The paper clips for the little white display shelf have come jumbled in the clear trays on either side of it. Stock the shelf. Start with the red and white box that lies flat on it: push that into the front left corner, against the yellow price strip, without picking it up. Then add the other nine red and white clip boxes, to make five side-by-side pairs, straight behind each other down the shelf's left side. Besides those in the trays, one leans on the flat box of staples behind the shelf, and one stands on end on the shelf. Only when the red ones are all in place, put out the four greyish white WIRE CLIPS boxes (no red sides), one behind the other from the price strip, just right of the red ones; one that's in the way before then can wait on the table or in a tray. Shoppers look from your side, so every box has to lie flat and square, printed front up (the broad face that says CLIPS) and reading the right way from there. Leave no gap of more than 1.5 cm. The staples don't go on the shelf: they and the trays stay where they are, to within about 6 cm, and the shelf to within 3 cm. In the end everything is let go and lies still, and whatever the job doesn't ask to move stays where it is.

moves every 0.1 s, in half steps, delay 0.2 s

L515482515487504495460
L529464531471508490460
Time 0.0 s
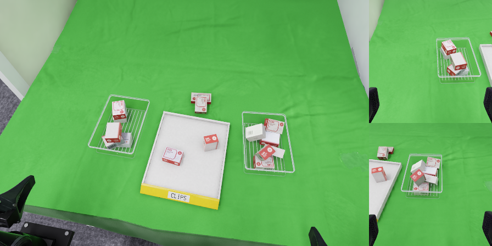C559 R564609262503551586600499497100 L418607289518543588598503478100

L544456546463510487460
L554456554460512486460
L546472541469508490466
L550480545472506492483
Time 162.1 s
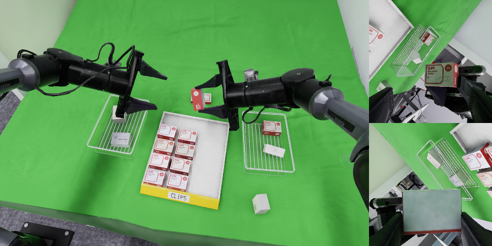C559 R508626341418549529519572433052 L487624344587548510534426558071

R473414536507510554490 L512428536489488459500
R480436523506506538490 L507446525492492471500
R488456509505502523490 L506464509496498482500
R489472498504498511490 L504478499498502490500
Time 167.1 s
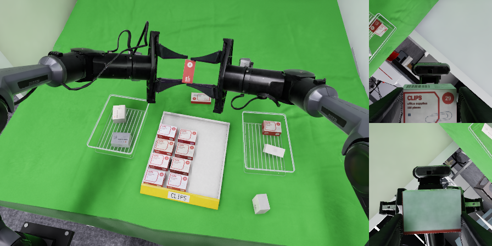C559 R503612348410520538490575435054 L503615353594528518510425565050

R500502498
R500504500
R500504500
R515500493
R530496486
R541492481 L507516484502510512490
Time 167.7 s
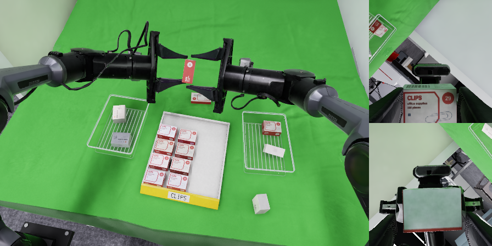C559 R503612348410520538490575435064 L502615353594528518510425565050

R551490481 L514534470507518523490
R548518486490498492500 L516550460511524532490
R541544489480496484500 L514558460512526538490
R540562494471496480500 L509562465515526540490
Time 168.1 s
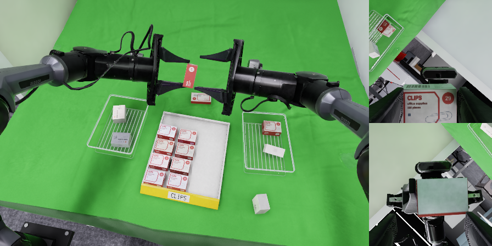C559 R510610345409520538489575435064 L504619349592536512521425562050

R540568498467498478500 L504562471515524540490
R547570500466500476500 L497562476517524539490
R549572502466502476500 L494562481517522539490
R554572503468504474500 L489562486518522539490
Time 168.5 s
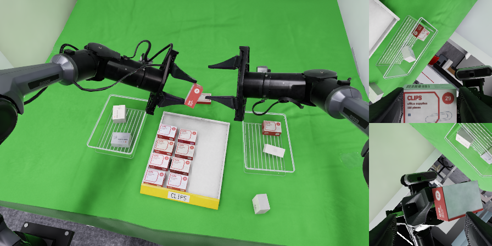C559 R515618344412535531499565424064 L505628343584554502546428552050

R558570502468506474500 L488560490520520539490
R562568503470508474500 L485558497520520539490
R566568502470510474500 L482556502522520538490
R568568504470512474500 L479554508524518538490
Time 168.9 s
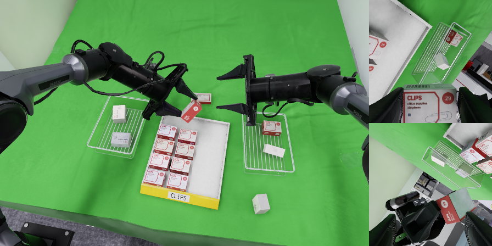C559 R523628343418551525505551414064 L503638340571570497566435538050

R571566505472512473500 L476550513526518537490
R575564505471514471500 L477546519528518537490
R577562504473516471500 L476544523528516537490
R580560503473518471500 L478540529530516537490
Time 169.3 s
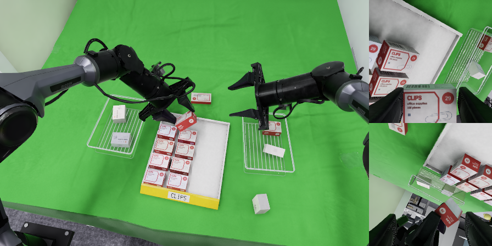C559 R533637342426565520508538408064 L499646339555584497582447522050

R583558505475518470500 L478536533530516535490
R587558506477520470500 L479530537532518534490
R589556504477522470500 L480528539533518532490
R591552503479522470500 L482522543535518531490
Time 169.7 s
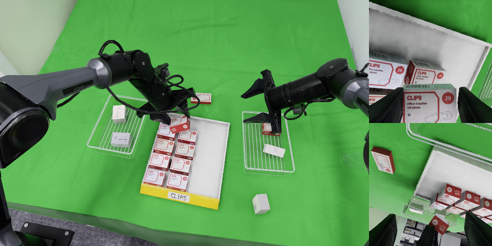C559 R544644341438577515506524403064 L495652342537593505593463507050

R593550505479522470500 L485518546537518529490
R589544506484522471500 L492512547534518527490
R581538505486522474500 L495506544531516522490
R571532505489518478500 L498504539528512519504
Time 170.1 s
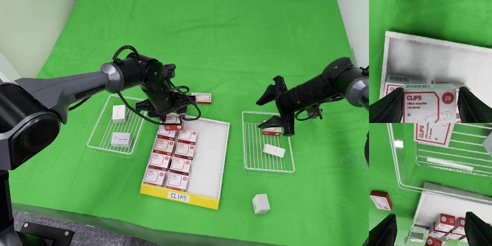C559 R554650341450586512500514401064 L492656347523596515597477493050

R551524508492514483500 L500500531521508510500
R544520507495512485500 L504498528518508508490
R540518506495510487500 L505496525516508507490
R540518508496510489500 L505496525516508507490
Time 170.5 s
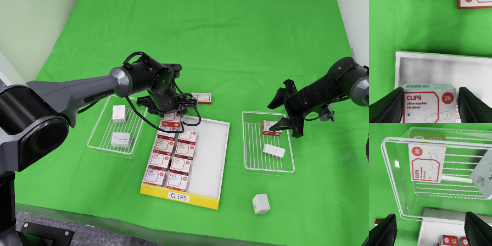C559 R562654340459591510494508400064 L491658351515596524598489485050

R539518508496510489500 L505496523515506505490
R536516507496510489500 L505496523515506505504
R534516505496510491500 L507496521513506503500
R534516505498510490500 L507496521513506503490
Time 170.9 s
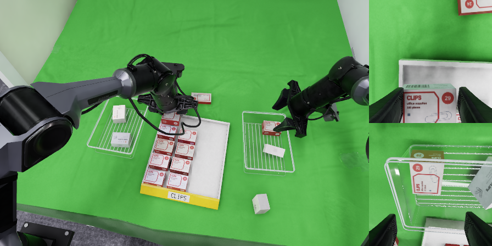C559 R566655341463593509491506401064 L491658353512595529598494481050

R534516505498508490500 L507494521513506503490
R528514506498508492500 L508494519511504502490
R522512506499506494500 L507494515508502500490
R518510508501506494500 L507494513508502498504
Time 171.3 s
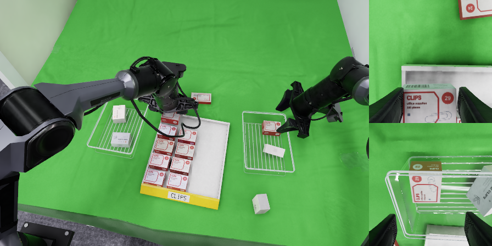C559 R569656340467594508489504401064 L491658354509594532597498478050

R516508509501504496500 L506494511506502499500
R516510509501504496500 L506494511506502499490
R516508509501504496500 L506496509
R514508507 L506496507
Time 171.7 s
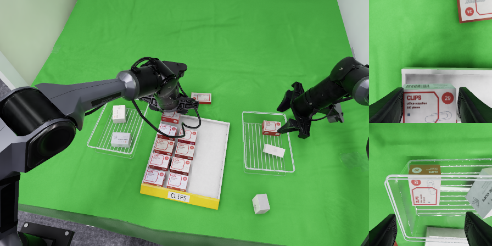C559 R569656340467594507488504401064 L491658355510594533597498477050

R509504504 L503498503
R505502503 L500500502500500500504
L500500500500500500490
L500500500500500500493
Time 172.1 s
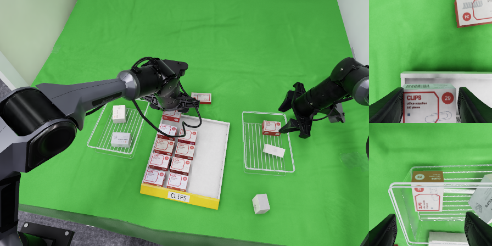C559 R571657341469595508487504401064 L492658356510593535597498477050

L500500500500500500493
L500500500500500500493
R497504497501492487493 L500504500
R493508495505486476493 L500510500
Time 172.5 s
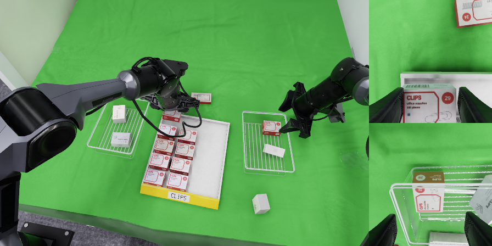C559 R571657341469595508487504401064 L492658356510593535597498477050

R491508494507478468500 L500514500
R482504492509474465500 L498516498
R481498496513472467500 L497518497
R483494497513472467500 L495520497500500500490
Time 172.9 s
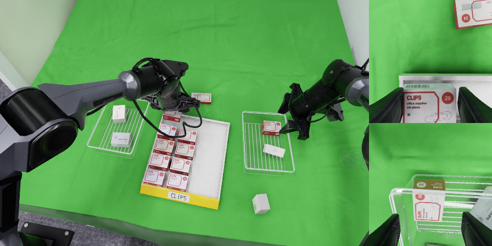C559 R571660340482598509497508400058 L492659356511593535597497477050

R480490500516472468500 L495522495
R478488503516472470500 L495522495
R484490501512480481500 L495518495498500500504
R490492500506442480500 L493516495
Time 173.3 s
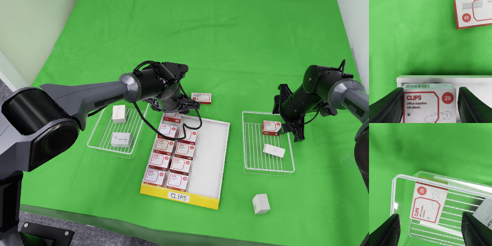C559 R569659340498599515514515402058 L492661356511593536597497477050

R493494497501402477500 L493518495498500500490
R495494495498368470500 L493520495
R497494495499356467500 L493522495
R497494495497354468500 L491522496498500500504
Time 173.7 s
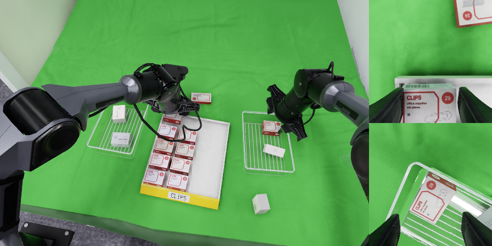C559 R569659341502598518554514417058 L492662356512592536597496476050

R495494495497352468500 L489522496
R493494495499398478500 L489520496498500502490
R493494497501444487500 L489514496
R493494497501480496500 L489508498
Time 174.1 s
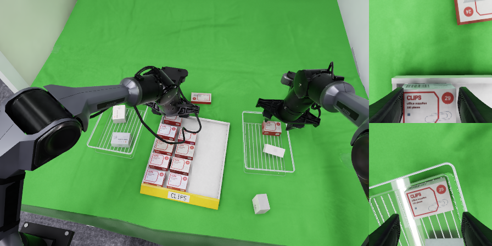C559 R570659340503598518595503470058 L492664356513592536597496476050

R493494497502492500500 L491506498498498500504
R493494497 L491506498
R493494497 L491506498498498500490
R493496497 L493504497
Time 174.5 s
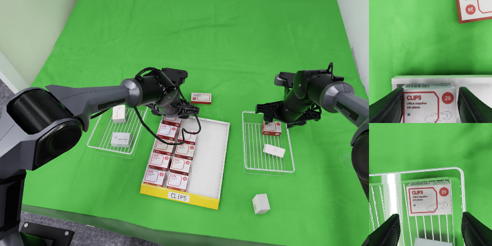C559 R570659341503598519599500484058 L492665356512592536597497476050

R495498497 L496502499
R496498499 L498502498498500500504
hold
L498500498498500500490
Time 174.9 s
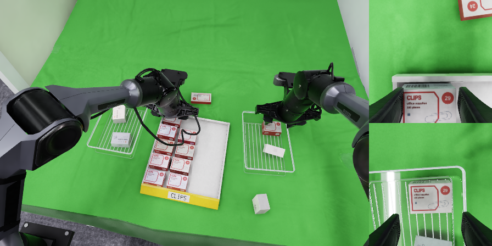C559 R569659340503598519599500486058 L492666355512593536597497476050

hold
L498500500498500500504
hold
L498500500500500502490
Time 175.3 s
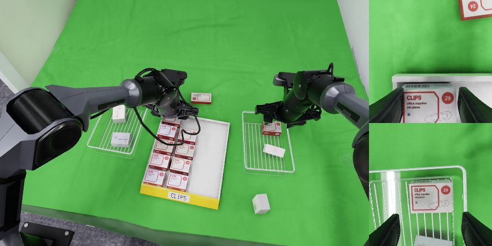C559 R569658340503598519599500486058 L492666355512593535597496476050

hold
hold
R500500500498454490485 L498500498500500502504
R500500500498408480485
